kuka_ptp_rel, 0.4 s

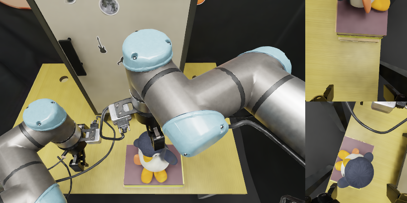R joints 121 -100 108 -98 -90 102, 288 7 409, 0 0 -100, 95 33 0, 88. L joints 45 -119 146 -116 -90 -138, 268 244 243, 0 0 -100, -100 -7 0, 88. Camera 79 -6 902, 53 2 -85, 1 -100 -1

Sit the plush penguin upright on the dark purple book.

R: PTP_REL {A1 0.03, A2 -0.09, A3 -2.84, A4 2.93, A5 0.00, A6 0.03}
L: GRIP(87.3)
